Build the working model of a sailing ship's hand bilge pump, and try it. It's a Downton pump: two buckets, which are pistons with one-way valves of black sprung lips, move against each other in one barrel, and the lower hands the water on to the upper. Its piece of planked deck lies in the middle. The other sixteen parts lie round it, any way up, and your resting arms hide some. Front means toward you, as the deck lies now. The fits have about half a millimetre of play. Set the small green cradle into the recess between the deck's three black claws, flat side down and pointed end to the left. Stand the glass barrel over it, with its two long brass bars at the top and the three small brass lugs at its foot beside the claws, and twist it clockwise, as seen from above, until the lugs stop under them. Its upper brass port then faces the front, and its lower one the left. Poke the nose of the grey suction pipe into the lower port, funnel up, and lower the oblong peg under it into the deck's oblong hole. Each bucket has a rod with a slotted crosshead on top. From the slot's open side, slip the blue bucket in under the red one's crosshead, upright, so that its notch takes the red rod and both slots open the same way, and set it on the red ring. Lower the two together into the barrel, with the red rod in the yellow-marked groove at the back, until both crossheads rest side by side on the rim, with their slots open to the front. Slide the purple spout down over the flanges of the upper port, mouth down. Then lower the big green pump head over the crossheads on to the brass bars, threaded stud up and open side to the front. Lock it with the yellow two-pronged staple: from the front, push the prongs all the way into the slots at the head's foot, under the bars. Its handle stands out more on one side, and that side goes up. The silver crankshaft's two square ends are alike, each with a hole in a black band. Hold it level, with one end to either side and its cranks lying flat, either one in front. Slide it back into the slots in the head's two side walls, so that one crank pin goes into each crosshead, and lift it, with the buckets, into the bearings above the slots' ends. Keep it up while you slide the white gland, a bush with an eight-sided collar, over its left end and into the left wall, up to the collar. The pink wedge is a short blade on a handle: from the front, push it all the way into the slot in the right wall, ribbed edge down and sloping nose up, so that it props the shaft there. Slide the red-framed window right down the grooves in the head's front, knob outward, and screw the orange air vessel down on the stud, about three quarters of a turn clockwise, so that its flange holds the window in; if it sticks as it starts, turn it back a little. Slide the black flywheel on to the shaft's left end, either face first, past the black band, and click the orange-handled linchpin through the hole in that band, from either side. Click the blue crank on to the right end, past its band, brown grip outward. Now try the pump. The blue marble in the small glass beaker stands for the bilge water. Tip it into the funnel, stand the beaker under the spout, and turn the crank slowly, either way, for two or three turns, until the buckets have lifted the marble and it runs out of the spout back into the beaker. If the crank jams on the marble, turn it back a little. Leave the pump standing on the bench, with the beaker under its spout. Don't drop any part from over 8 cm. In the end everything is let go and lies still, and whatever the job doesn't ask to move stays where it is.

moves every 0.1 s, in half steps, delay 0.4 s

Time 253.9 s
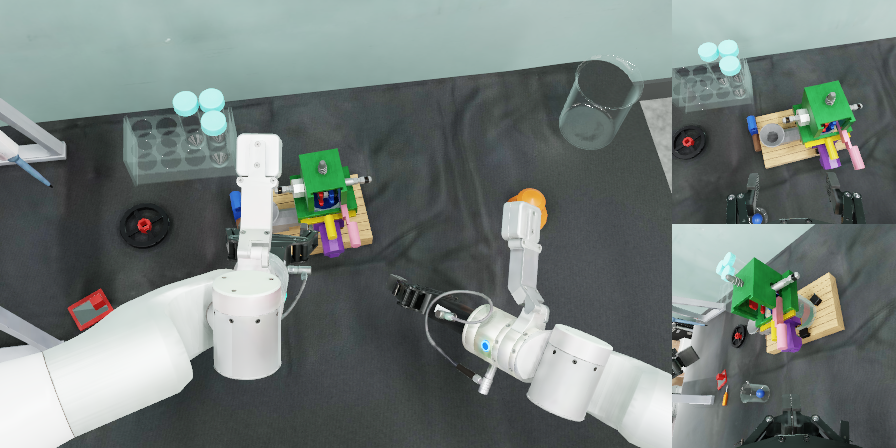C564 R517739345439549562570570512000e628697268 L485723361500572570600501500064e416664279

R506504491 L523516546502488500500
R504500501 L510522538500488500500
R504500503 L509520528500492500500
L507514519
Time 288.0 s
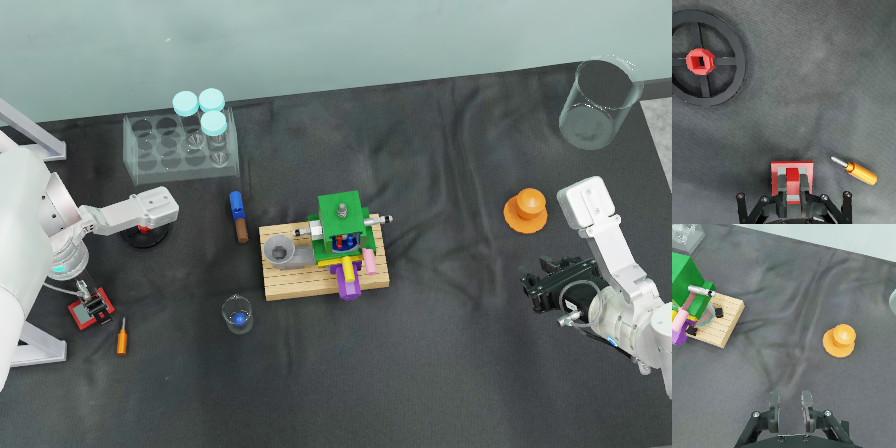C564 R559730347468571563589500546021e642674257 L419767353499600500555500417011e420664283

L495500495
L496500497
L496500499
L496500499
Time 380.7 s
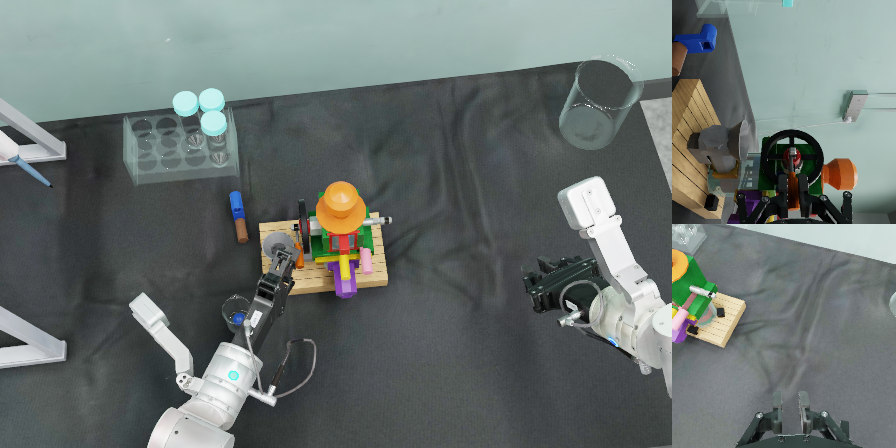C564 R559730348467570563588500547016e642677256 L487742359541502591500400502010e434729225

L498496502
L498496502
L500496502
L500498502
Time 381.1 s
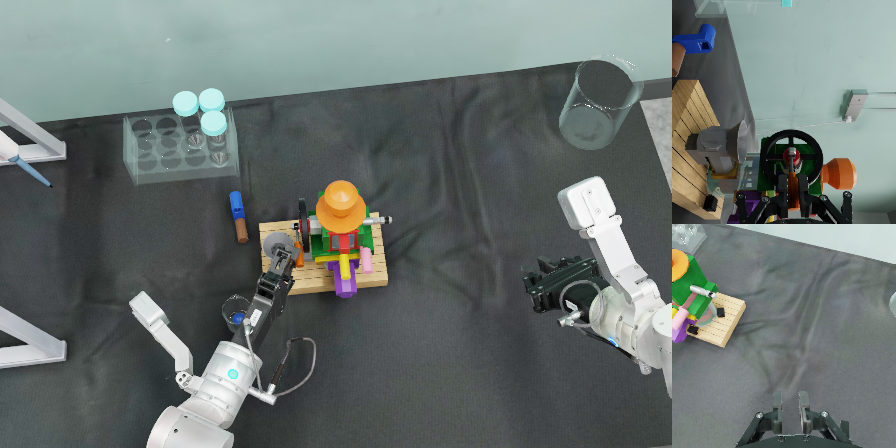C564 R559730348467570563588500547016e642677256 L487741360541502591500400502010e434729225

L499498504
L499500504
L498500502
hold
hold
L498498502
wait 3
L499498504
L499498504
L500498502
hold
hold
L498498500500502500491
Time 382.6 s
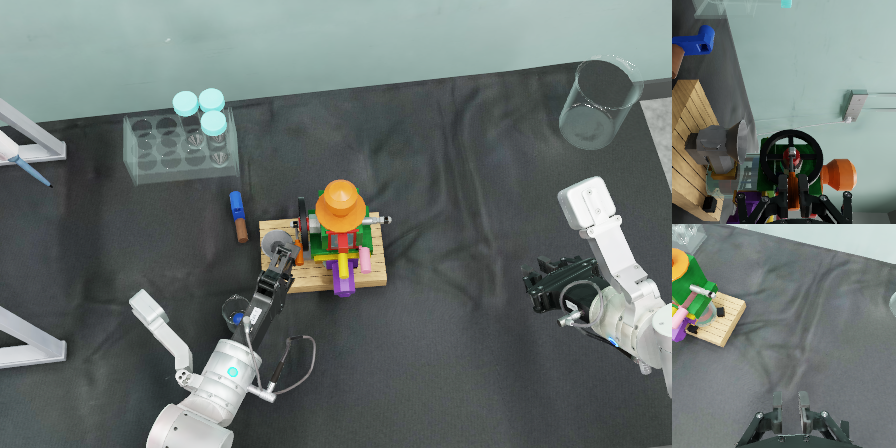C564 R559730348467570563588500547016e642677256 L487741361541502591501400502010e434729226

L496498499500506502491
L496498499
L496502499
hold
L498502502
hold
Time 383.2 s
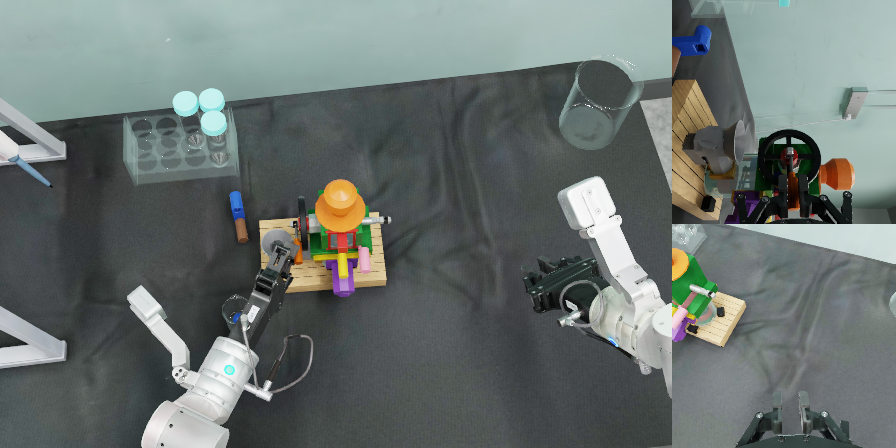C564 R559730348467570563588500547016e642677256 L487741361543502590501400502010e433729226

hold
L502502502
L502504502
L502504500
L500506498
L500506498
L498506500
L498504500
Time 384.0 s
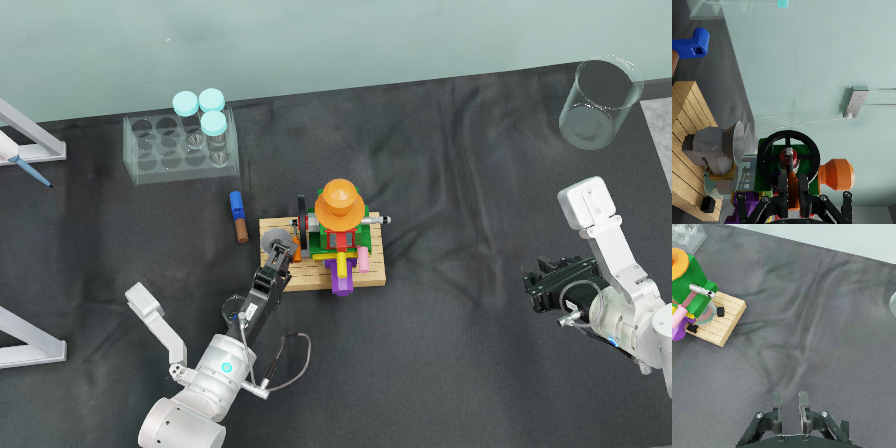C564 R559730348467570563588500547016e642677256 L486741361543502590501400502010e433729227

L498502500
hold
L500498500
hold
L502498500
L504500501
hold
L502502500
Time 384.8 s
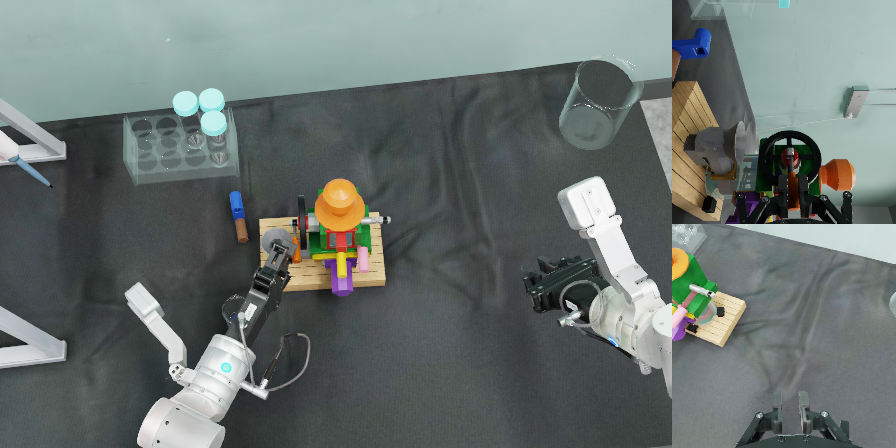C564 R559730348467570563588500547016e642677256 L486741361543503590501400502010e433729227

hold
L500502500
hold
hold
hold
L500502502
L500500502
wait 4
L500500500500502498491
L498502498500506498491
hold
hold
L500498502
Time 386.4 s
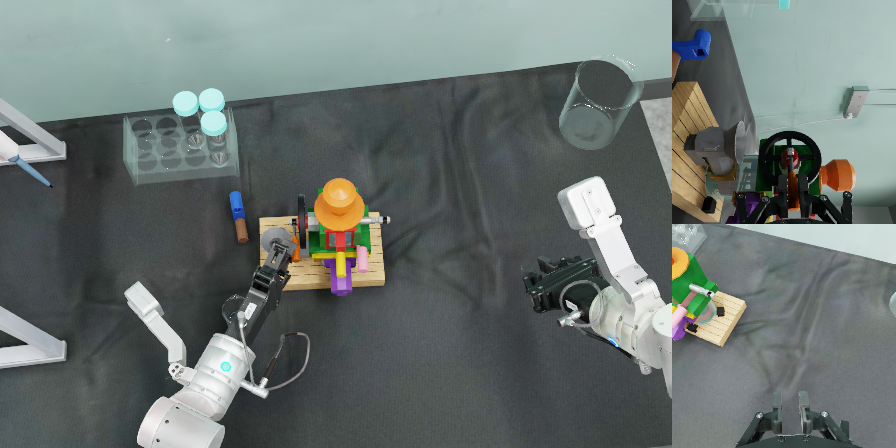C564 R559730348467570563588500547016e642677256 L486741361544502590501400502010e433728227

L502498502
hold
L502500502
L500502502
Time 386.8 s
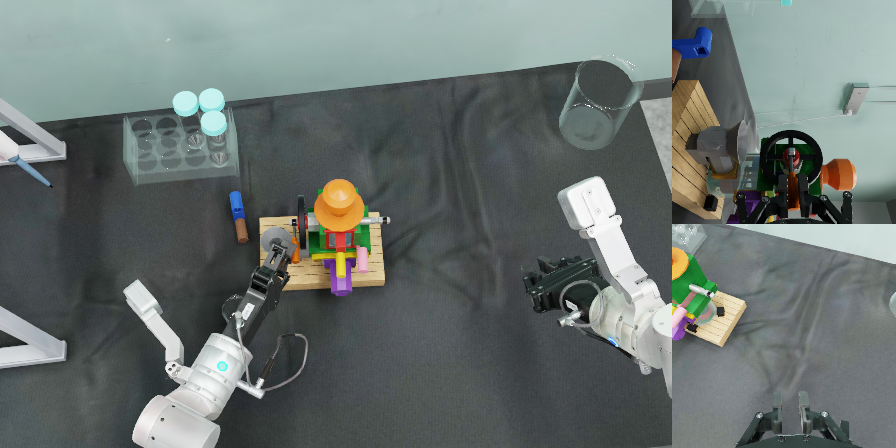C564 R559730348467570563588500547016e642677256 L486741361546502589501400502010e432728228

hold
L498502500
L496500501
L496498501
L496496501
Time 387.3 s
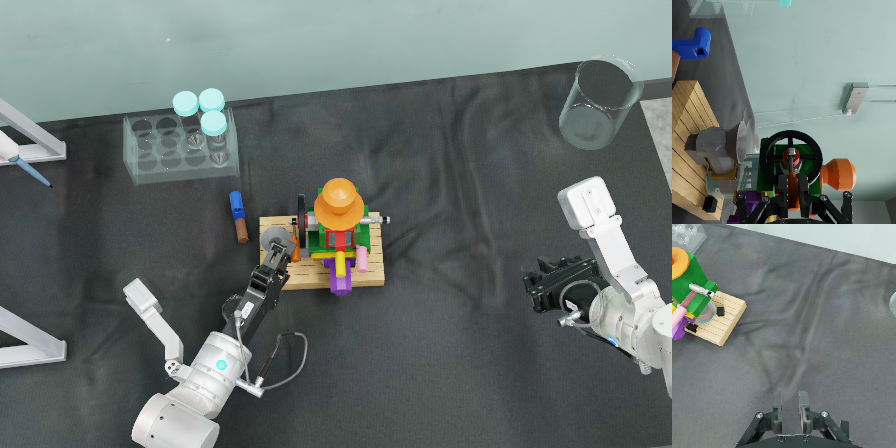C564 R559730348467570563588500547016e642677256 L486741362546502589501400502010e432728228

L498496502
L500494502
L502496502
L504496503
L504496501
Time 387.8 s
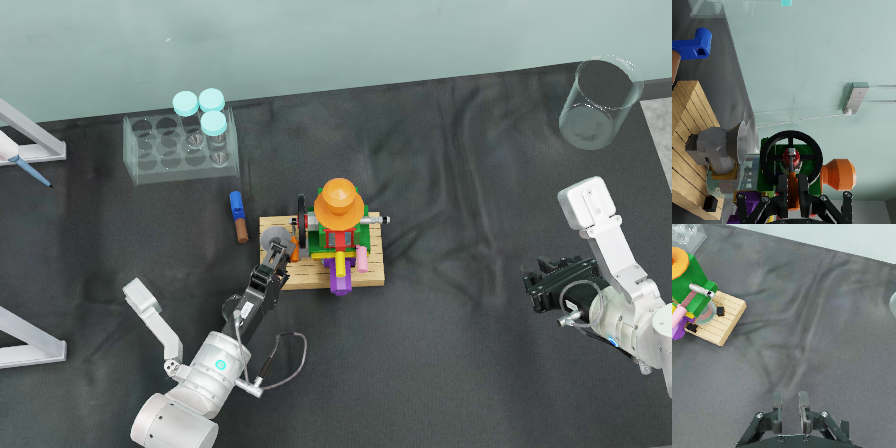C564 R559730348467570563588500547016e642677256 L486741362546502589501400502010e432728228

L504498501
L504500501
L504502501
L502502500
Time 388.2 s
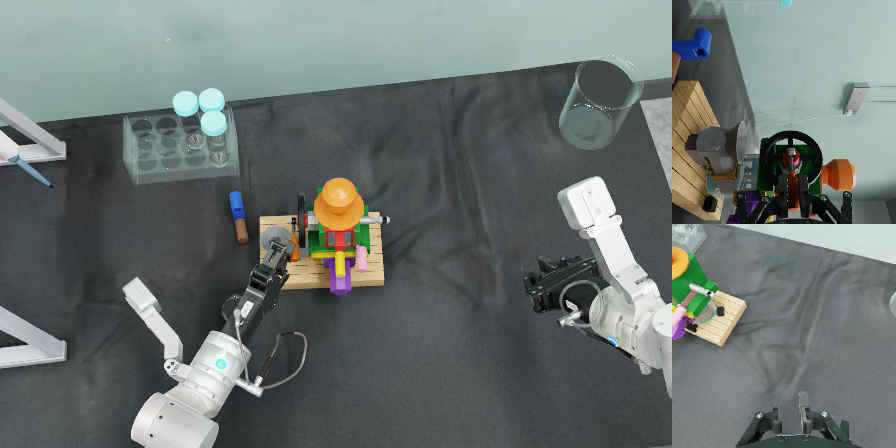C564 R559730348467570563588500547016e642677256 L486741362546503589501400502010e432728228

L500502500
L498502500
L498500500
L498498500
L498496500
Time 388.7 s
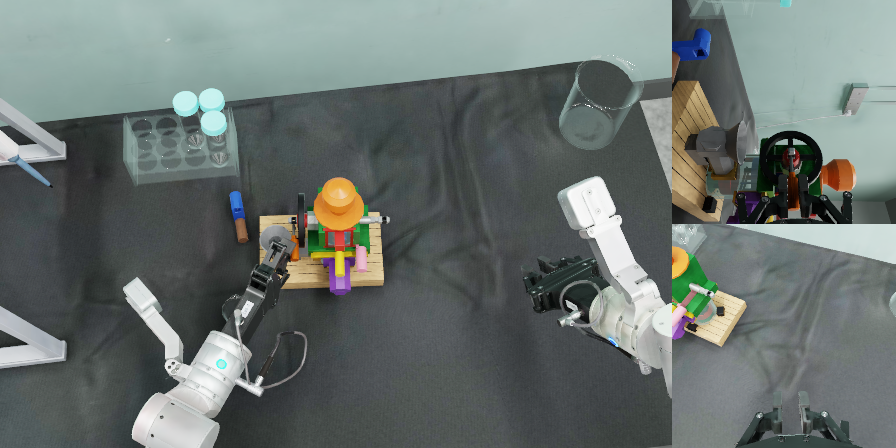C564 R559730348467570563588500547016e642677256 L486741362546502589501400502010e432728228

L500496500
L502496500
L502496500
L504496501
L504498501
hold
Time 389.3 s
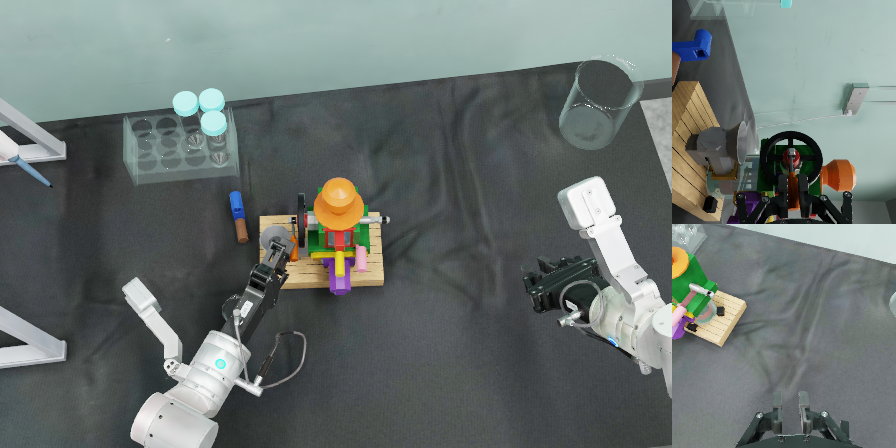C564 R559730348467570563588500547016e642677256 L486741362546502589501400502010e432728228

L502498500
hold
L502498502
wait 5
L500500500502504500491
L498500500502506502491
L496502499
L496502499
L498504500
L498504502
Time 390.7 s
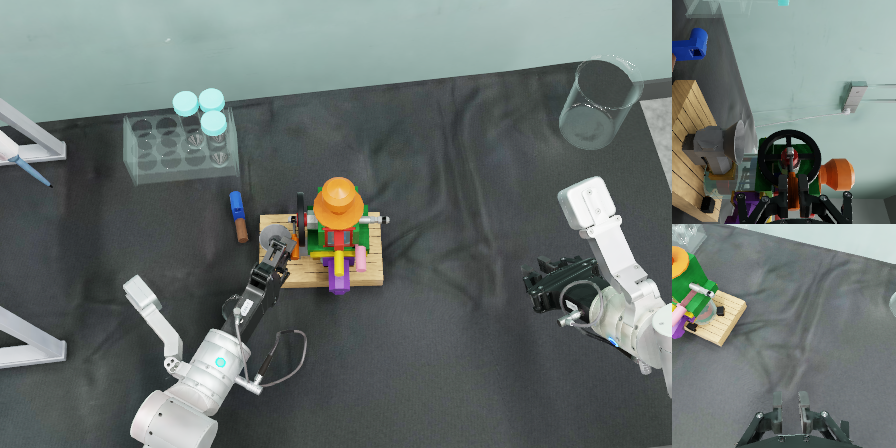C564 R559730348467570563588500547016e642677256 L486741362547502588501400501010e432728229

L496504501
L496504501
L496502501
hold
L498500502
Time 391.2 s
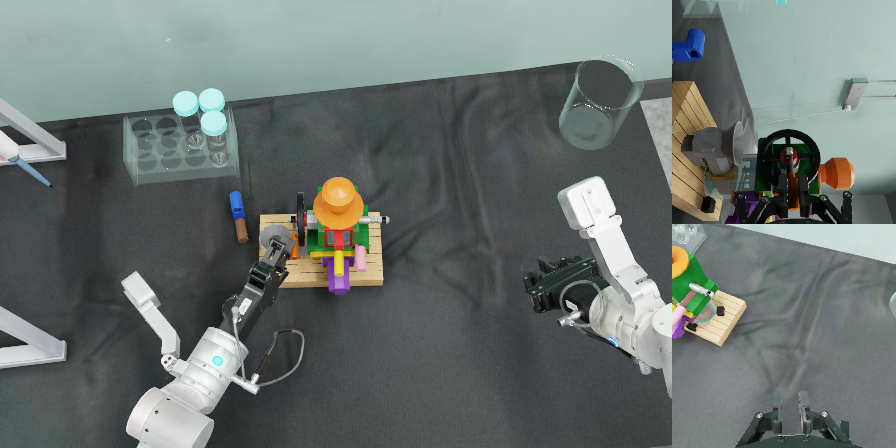C564 R559730348467570563588500547016e642677256 L486741362548502588502400501010e431728229

L500498502
L502500502
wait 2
L502502500
L500502500
L500504500
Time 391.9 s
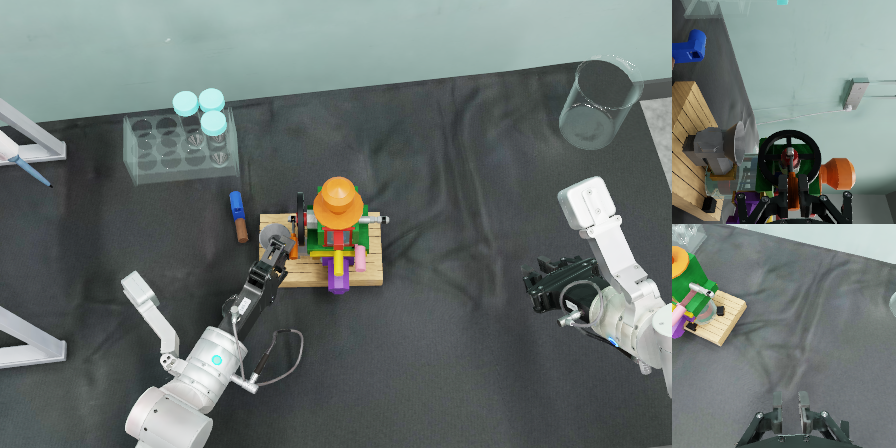C564 R559730348467570563588500547016e642677256 L485741363548502588502400501010e431728230

L498502502
hold
L498500500
L498498500
hold
L500498500
hold
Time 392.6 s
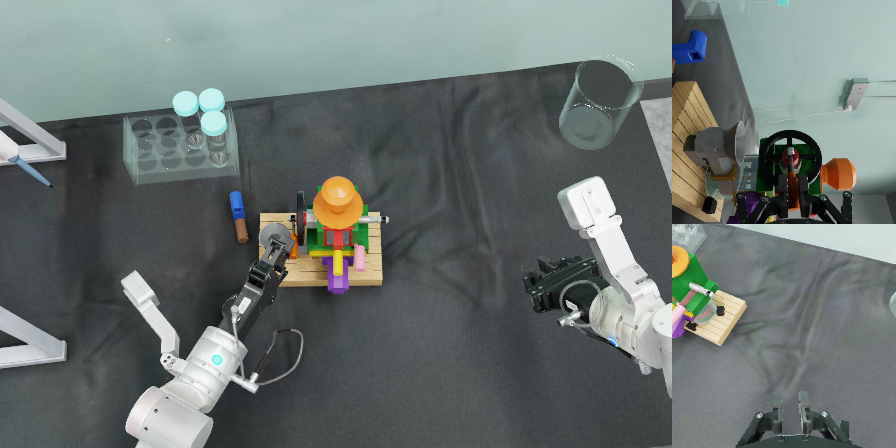C564 R559730348467570563588500547016e642677256 L485741363548502588502400501010e431728230

L502498500
L502500500
hold
L500500500
hold
hold
L500500502
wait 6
R480500513496490497500
R459500525495478495500
R447490538496468497500
R447486538496464497500
R453484539498464498500
R453484539498464498500
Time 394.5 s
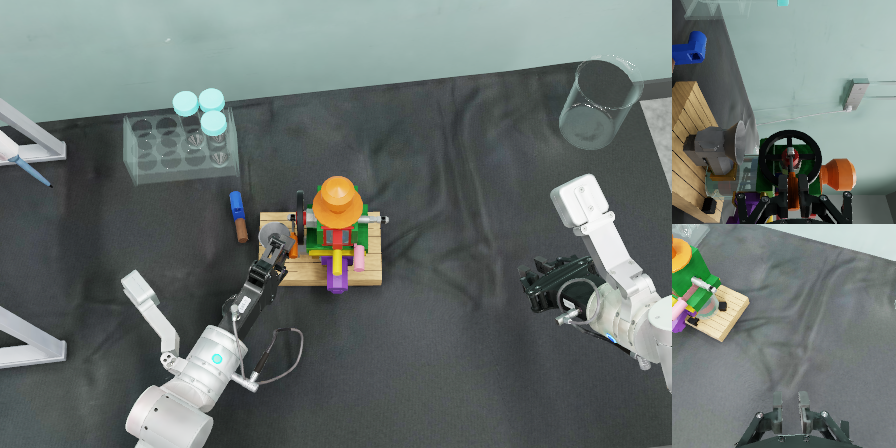C564 R556731349464573559585499553016e640679260 L485741363548502588502400501010e431728230

R459486536498464498500
R459484536500464500500
R462484534502464500500
R462486534502462500500
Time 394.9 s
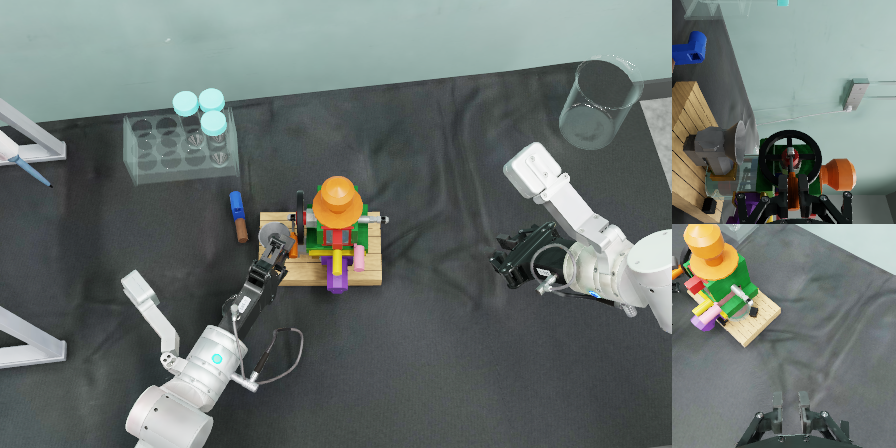C564 R546729355452575545567499574016e634682270 L485741363548502588502400501010e431728230

R460490532502462502500
R460492532502464502500
R456498529501464504500
R455500529503464505500
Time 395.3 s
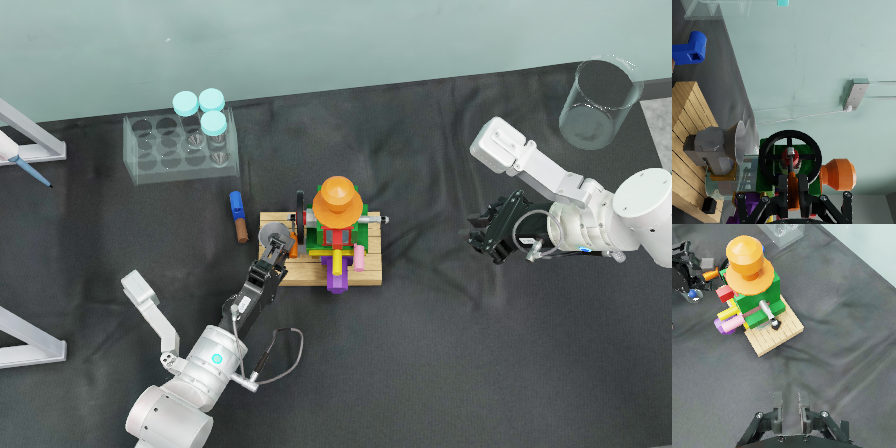C564 R538727361441575530544499590016e627679281 L485741363548502588502400501010e431728230

R456512523503468505500
R459516517503474505500
R466516510501480504500
R476510508501486504500
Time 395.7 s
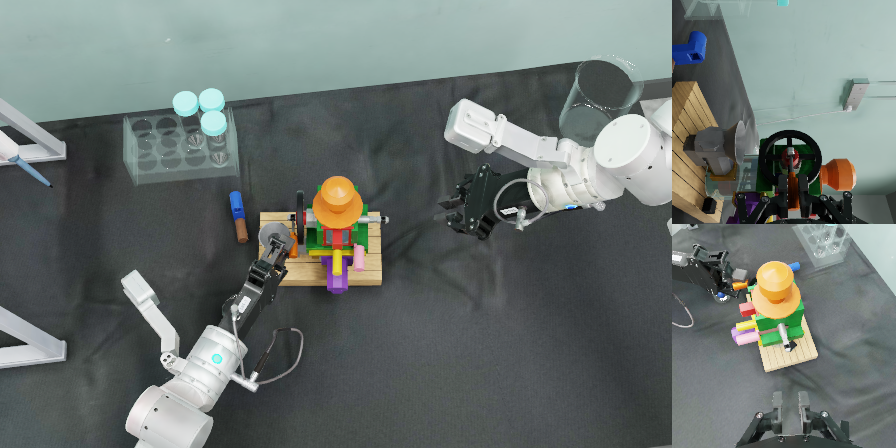C564 R530727366433573513519499598016e618677290 L485741363548502588502400501010e431728230

R481510505500492502500
R484512501
R484512499500496500500
R486514500
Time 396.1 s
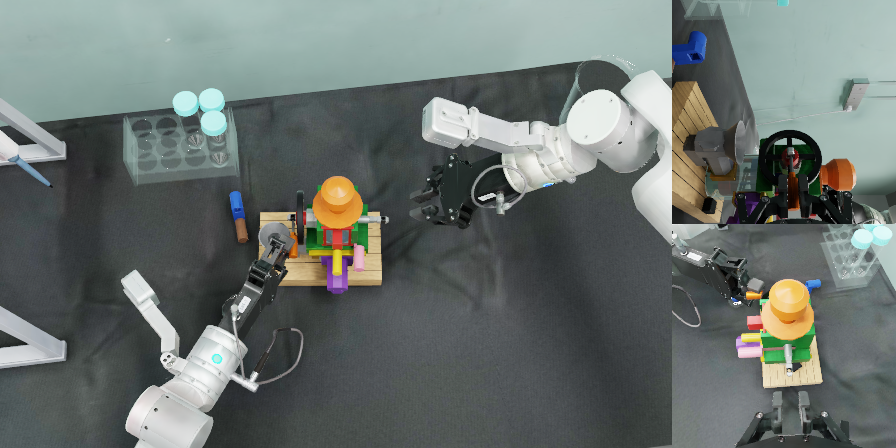C564 R524730368429570504503498600016e610677296 L485741363548502588502400501010e431728230

R488516498
R486514498500498500500
R488512500
R492508499
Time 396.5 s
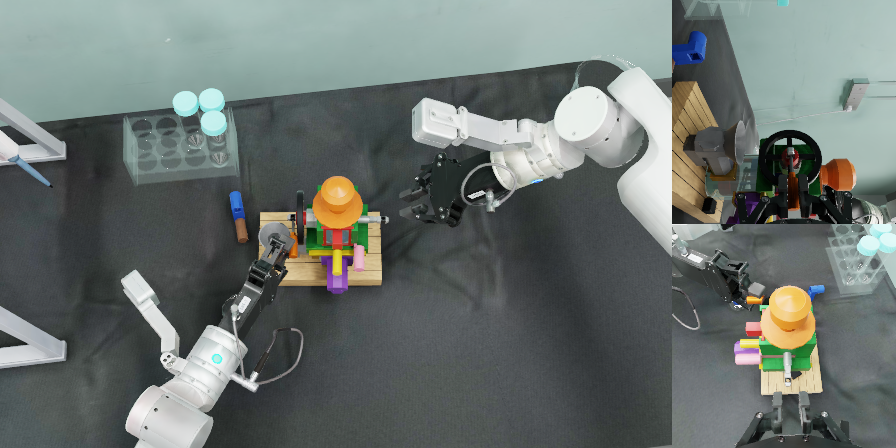C564 R521732369429570503501498600016e606678298 L485741363548502588502400501010e431728230

R498506498e497492504
R498504498e500492502
hold
hold
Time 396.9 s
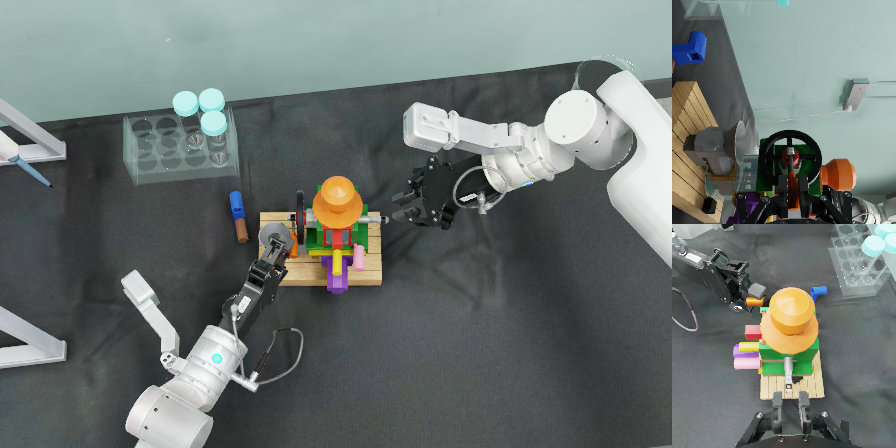C564 R519733369429570502501497600016e605678299 L485741363548502588502400501010e431728230

hold
hold
hold
R489510502498502500500
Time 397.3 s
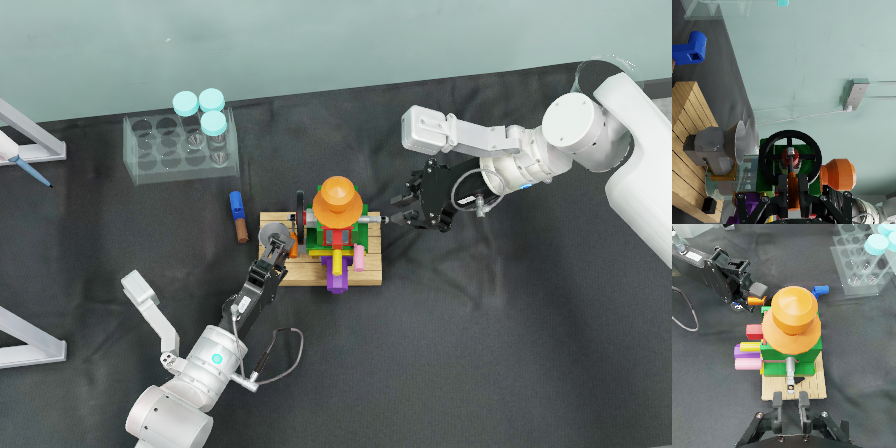C564 R519734369429570502500498600016e605678299 L485741363548502588502400501010e431728230

R481518503496504501500
R482518499
R484520497
R484516497
R483516495
R490512496
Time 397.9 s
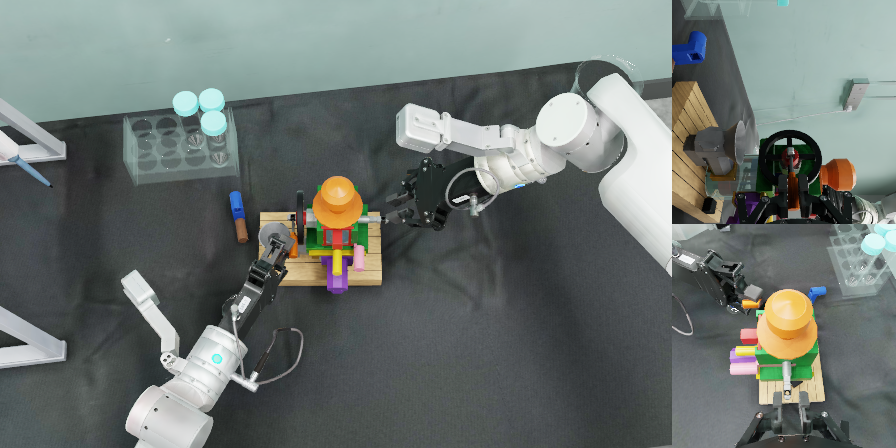C564 R517736369429570502502499600016e603678299 L485741363548502588502400501010e431728230

R490514498
R490514498
R487516496
R488514498
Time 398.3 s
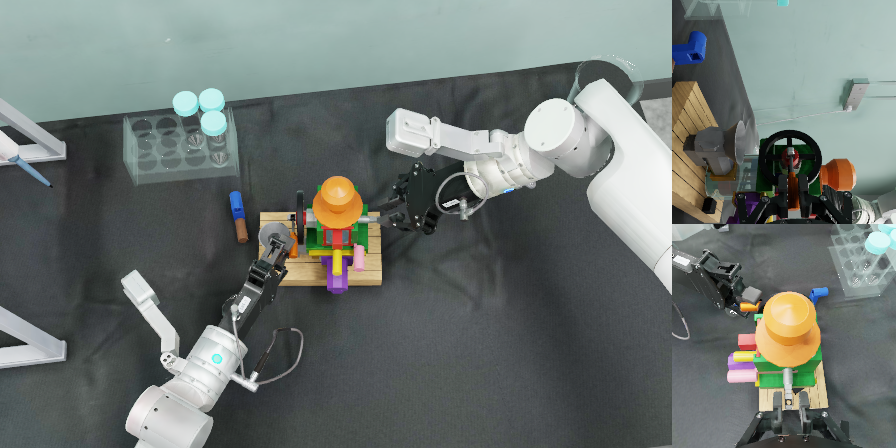C564 R515738369429570502502499600016e601679300 L485741363548502588502400501010e431728230

R492510497
R496506497
R498506498
R498506498
